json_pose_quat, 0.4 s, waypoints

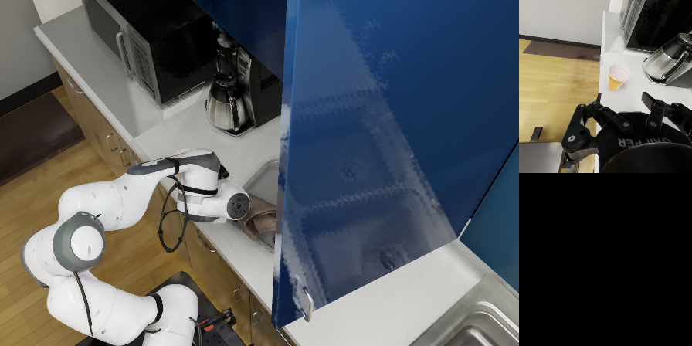R 360 405 185, 11 76 -64, 98 0 18, 88. Camera -109 -461 1658, 35 43 -83, 77 -63 0
{"arm": {"position": [0.360, 0.405, 0.185], "rotation": [0.237, -0.613, -0.667, -0.351], "gripper": 0.088}}

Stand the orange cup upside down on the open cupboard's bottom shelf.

{"arm": {"position": [0.374, 0.456, 0.147], "rotation": [0.313, -0.667, -0.566, -0.371]}}
